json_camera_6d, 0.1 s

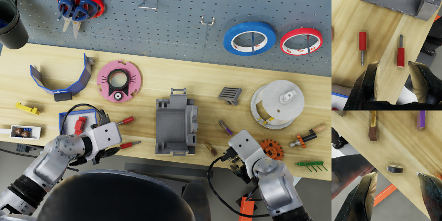R 189 125 750, -21 -4 98, 80 -59 14, 46. L -128 78 756, 52 -2 85, 34 92 -18, 34. Camera 811, 0 -23 -97
{"right": {"position": [0.189, 0.125, 0.750], "rotation": [-0.567, -0.810, -0.152, 0.798, -0.585, 0.143], "gripper": 0.046}, "left": {"position": [-0.128, 0.078, 0.756], "rotation": [0.782, -0.383, -0.491, 0.337, 0.923, -0.184], "gripper": 0.034}}

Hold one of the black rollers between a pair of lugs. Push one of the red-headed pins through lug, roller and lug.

{"right": {"position": [0.189, 0.125, 0.750], "rotation": [-0.567, -0.810, -0.153, 0.798, -0.586, 0.143], "gripper": 0.046}, "left": {"position": [-0.116, 0.089, 0.761], "rotation": [0.799, -0.359, -0.482, 0.286, 0.933, -0.220], "gripper": 0.034}}
